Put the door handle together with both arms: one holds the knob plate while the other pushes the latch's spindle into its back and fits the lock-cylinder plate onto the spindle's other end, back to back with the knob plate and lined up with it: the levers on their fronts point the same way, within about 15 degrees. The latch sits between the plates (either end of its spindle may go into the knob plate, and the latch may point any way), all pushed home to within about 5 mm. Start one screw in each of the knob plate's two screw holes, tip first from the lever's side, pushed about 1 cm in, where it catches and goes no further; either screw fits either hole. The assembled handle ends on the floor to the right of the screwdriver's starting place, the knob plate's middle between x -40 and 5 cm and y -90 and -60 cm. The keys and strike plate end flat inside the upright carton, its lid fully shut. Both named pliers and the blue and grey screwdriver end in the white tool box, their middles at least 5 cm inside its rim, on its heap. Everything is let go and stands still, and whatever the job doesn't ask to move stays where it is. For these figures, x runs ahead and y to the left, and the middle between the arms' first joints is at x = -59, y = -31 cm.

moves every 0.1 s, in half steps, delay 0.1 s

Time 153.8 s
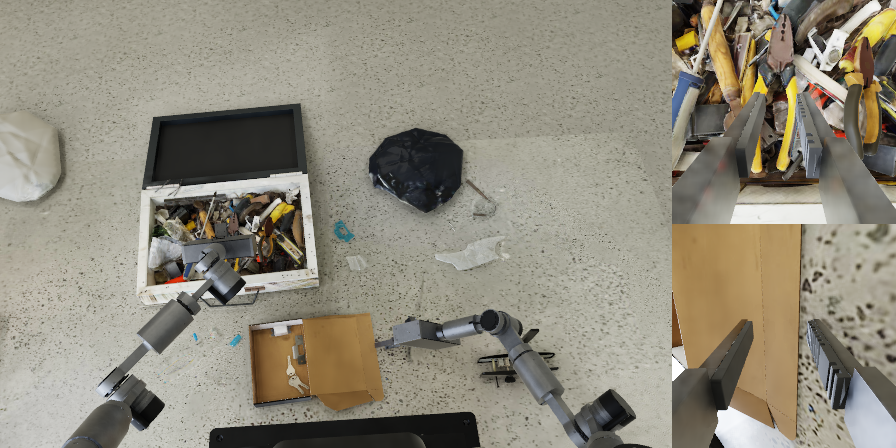C563 R521854342429570500570571511033e611778285 L423827402494583556599499513019e396761296

L530536426486500495500e501532468
L541548391480500494500e500544452
L543552365476500494500e501550440
L545548347475500492500e500554428
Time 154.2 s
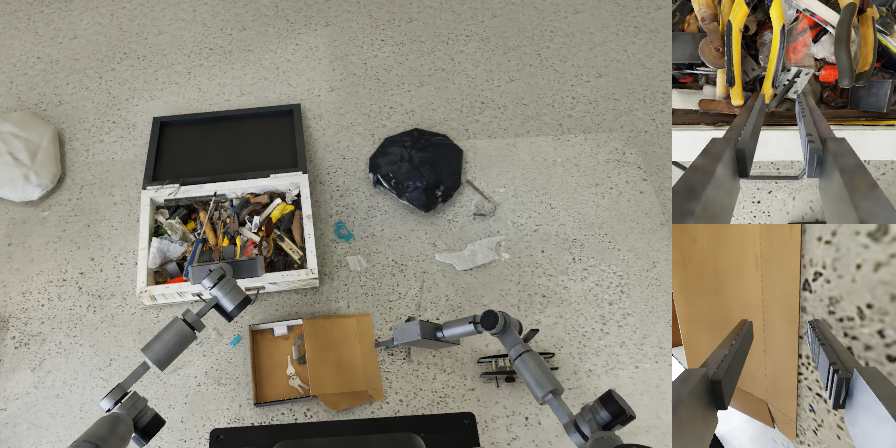C563 R521854342429570500570571511033e611778285 L430834384497589546599497513019e396768289

L539540341475500492500e500550424
L534530338475500492500e500546422
L525520348476500494500e502538426
L517510371478498494500e501528436
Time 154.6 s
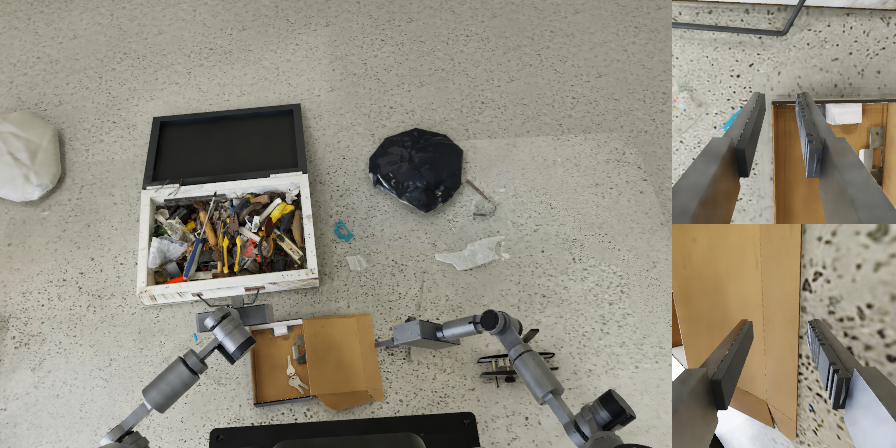C563 R521854342429570500570571511033e611778285 L438841351502596528599494514019e396778273

L510504401484498495500e502520450
L507502440490500497500e501512468
L502502478e501504490
L500500496
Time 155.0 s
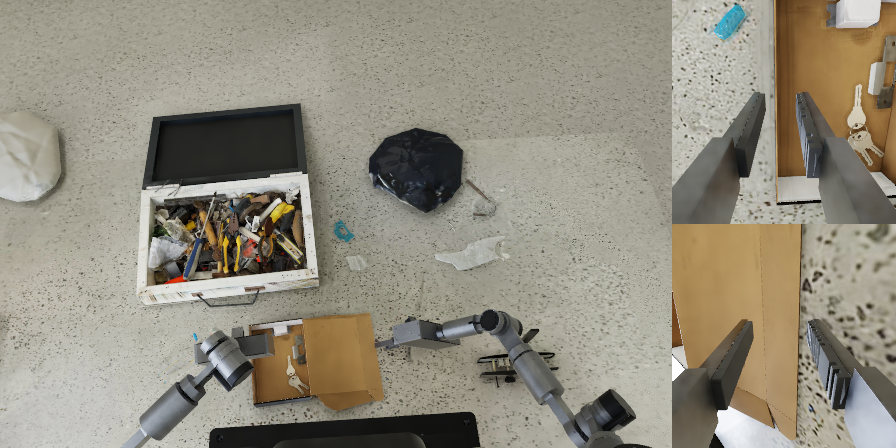C563 R521854342429570500570571511033e611778285 L440843332504598518599493515019e397782264

hold
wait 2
L500512500
L502524498
L502526498
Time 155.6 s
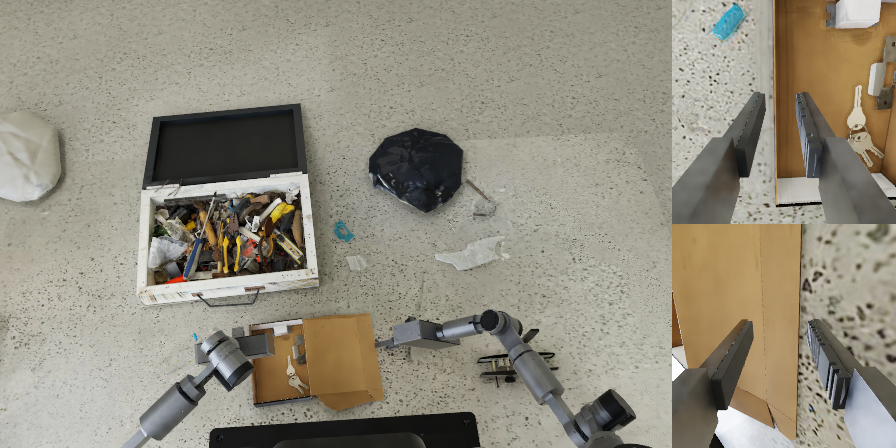C563 R521854342429570500570571511033e611778285 L440844332505598518599492515019e397782263

L502524500
L502526500502500500500
L500526498
L500526498
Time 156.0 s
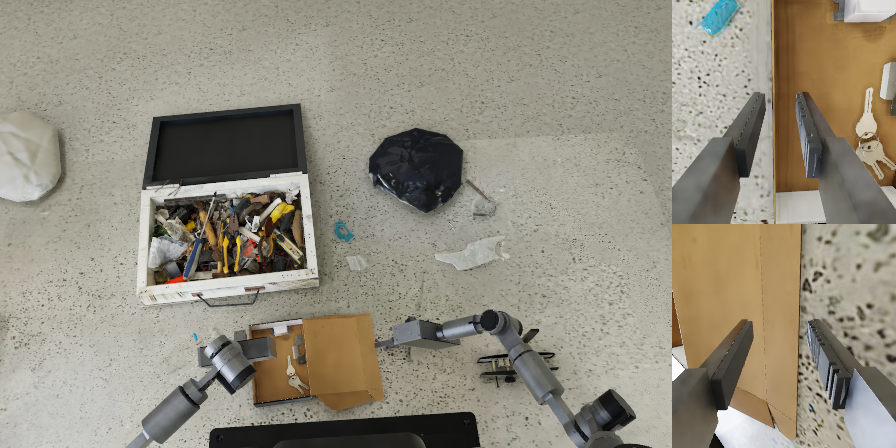C563 R521854342429570500570571511033e611778285 L441849333505598519598492516019e397782262

L500526500
L500524502
L500524502
L502518500
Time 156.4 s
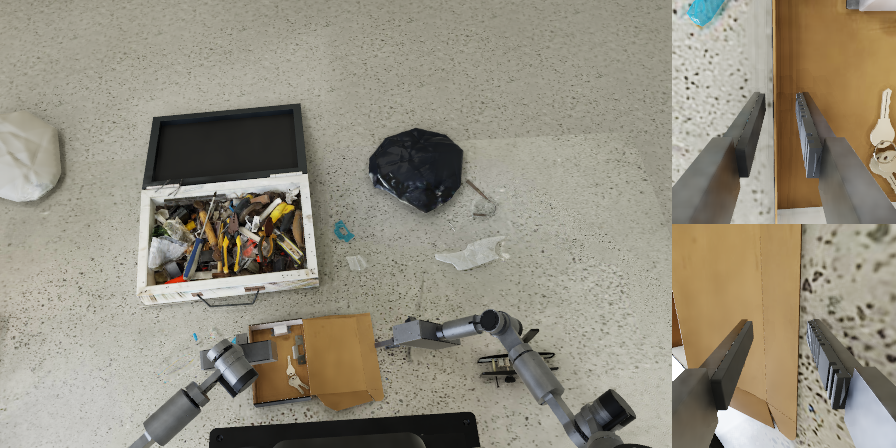C563 R521854342429570500570571511033e611778285 L440855332505598519599492515019e397783261

L504512498
L504506500500500500481
L502500500500500500481
L500498500500500500492
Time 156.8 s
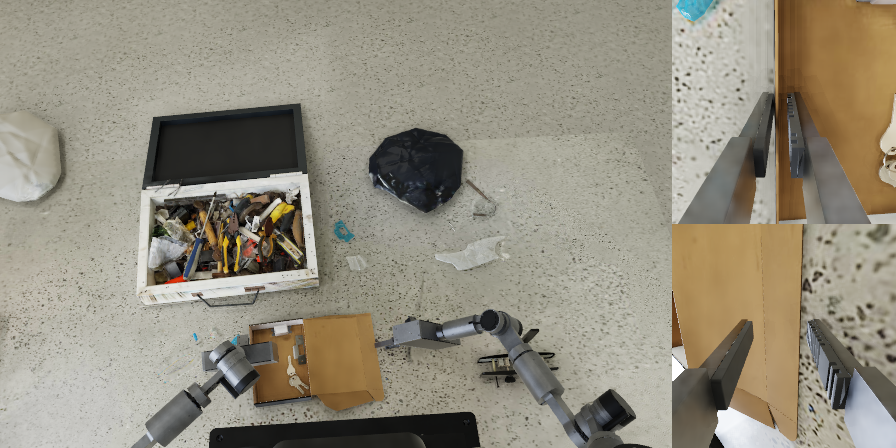C563 R521854342429570500570571511033e611778285 L440857333504598519599493515006e397783261

hold
hold
hold
R496510498 L498500500502500494499
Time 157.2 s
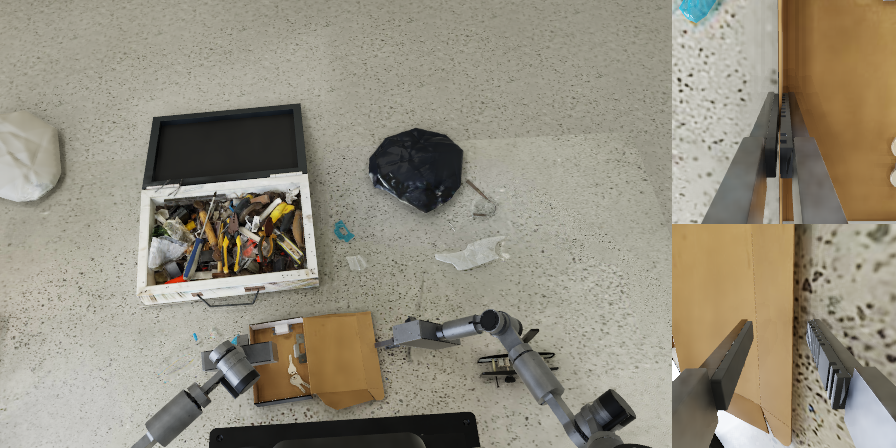C563 R521854342429570500570571511033e611779285 L440857333504598519599493515002e397783260

R490520497 L496500500503500488499
R482516497 L494502498501500486499
R476510496 L494502498501500486499
R474504498 L496502500501500492499
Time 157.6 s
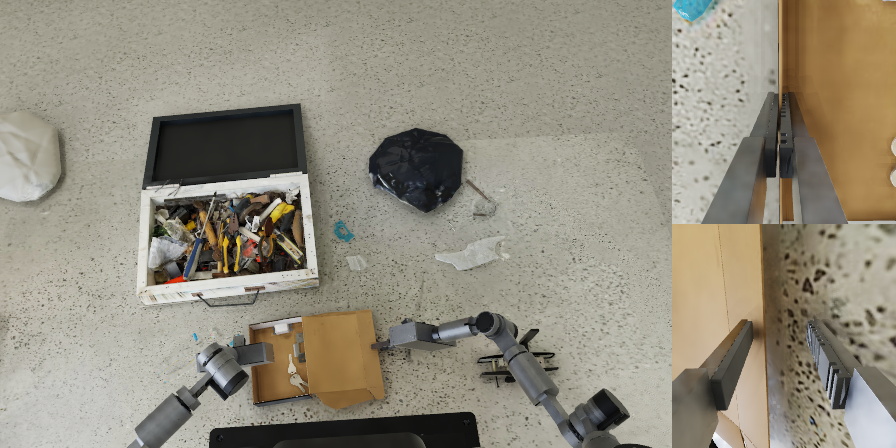C563 R518856342429570500570571511033e608779285 L440857332512597521598484515002e393783258

R474500498
R484490499
R494478500
R496474500
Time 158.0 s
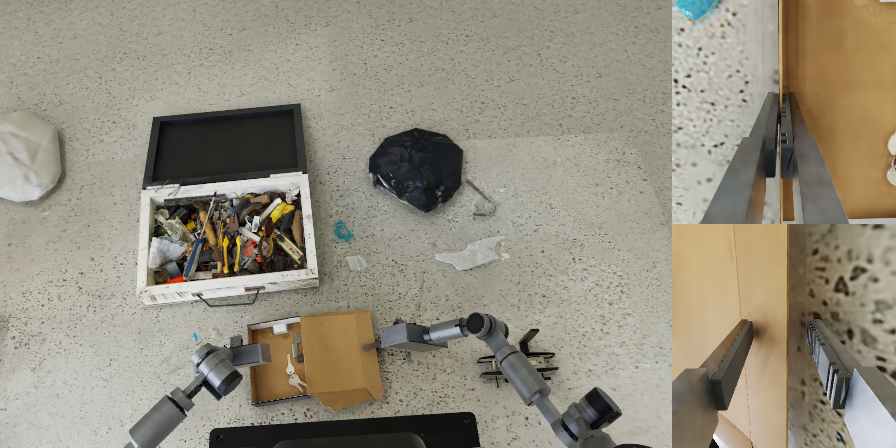C563 R513855341428570500569571511033e606779286 L439857332514597521597482515002e391783257

R500476502
R500474500
R500474500
R500474500 L502498500500500506499
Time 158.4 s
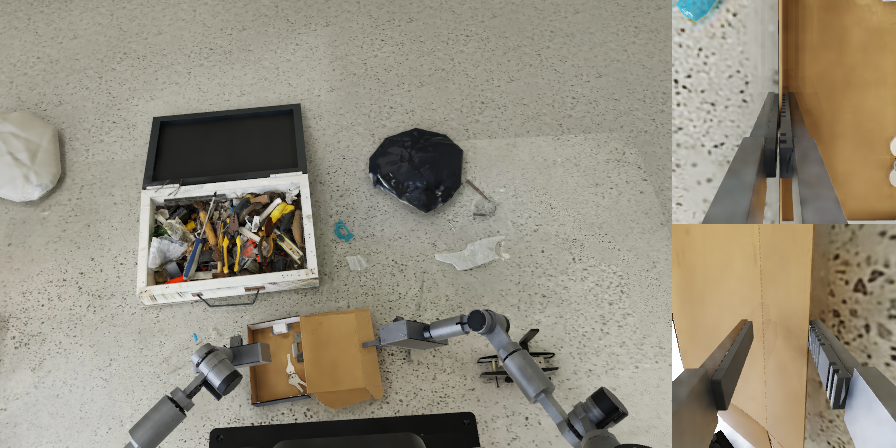C563 R513850341429570500569571511033e608779286 L439857332514597521597482515002e392783257

R498474500 L504498500499500512499
R496474502 L506498500499500514499
R494476501 L504498502497500514499
R496486500 L502500502497498508499
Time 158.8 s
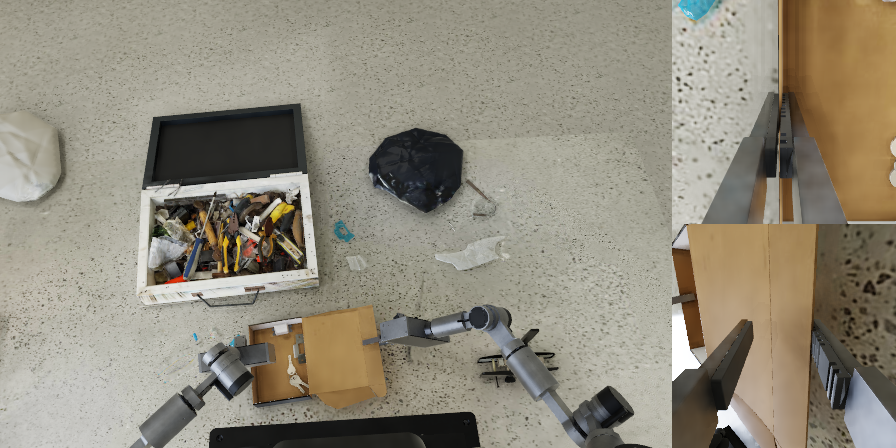C563 R513844341429570500570571511033e610778287 L440857332506598520598491515002e395783259

R498486500 L502500502500500502517
R498482500 L500500500500500500517
R496484500 L500500500500500500510
R496482500 L498488500
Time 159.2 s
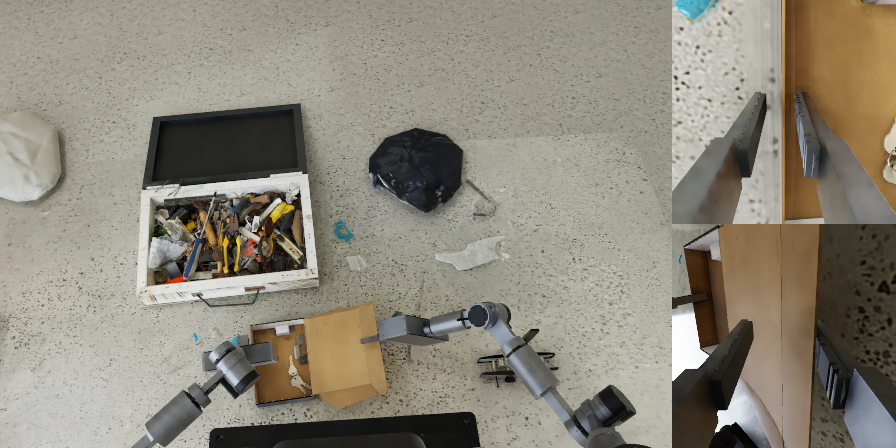C563 R512841341428570500569571511033e611778287 L441857332505598519598492516018e397783260

R496476500 L498476500
R496474500 L500474500
R494476501 L500476500
R498486502 L500484500
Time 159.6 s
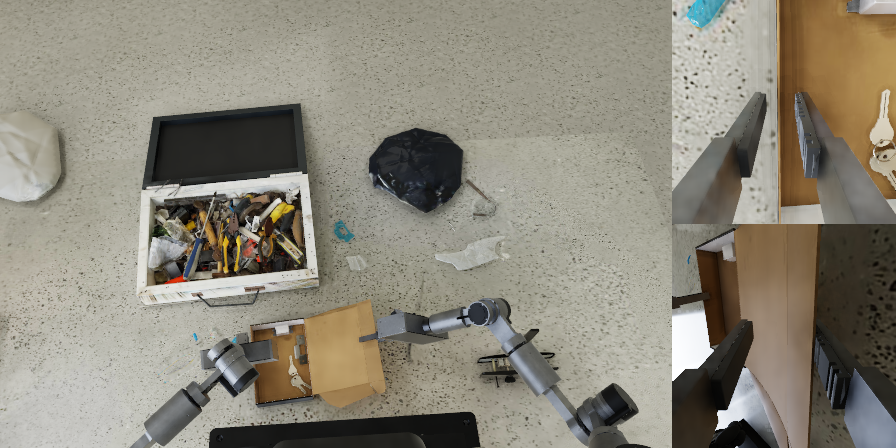C563 R510836341428570500569571511033e612777288 L441853333505598519598492516018e397783261

L500492500
L500496498
L500496498
L500494500
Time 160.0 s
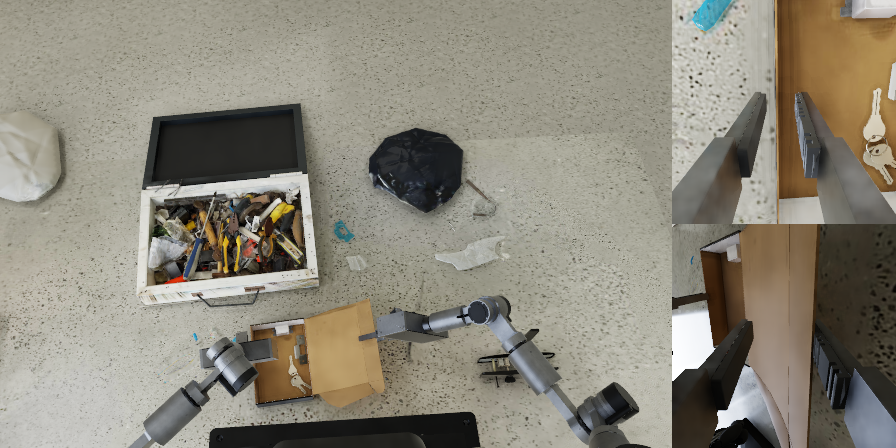C563 R510835341428570500569571511033e612777289 L441851332505598519598492516018e397783261

L500496500
L500496500
L500494500
L500496500
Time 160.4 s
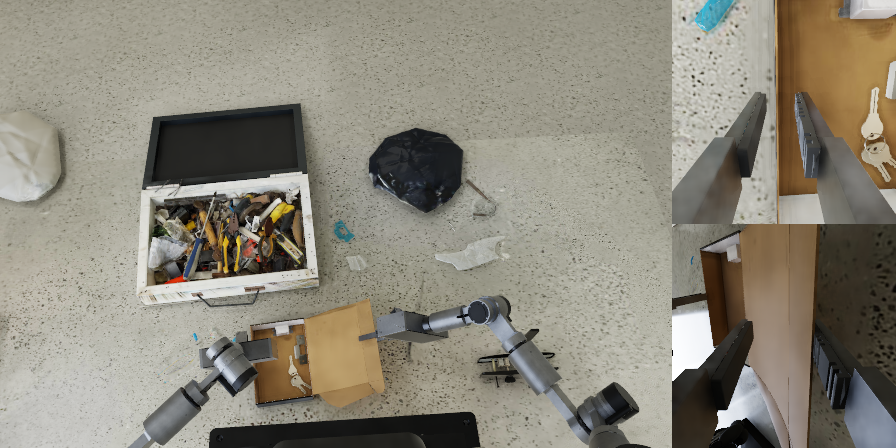C563 R510835341428570500569571511033e612777289 L441850332505598519598492516018e397783261

L500496500
L500494500
hold
hold
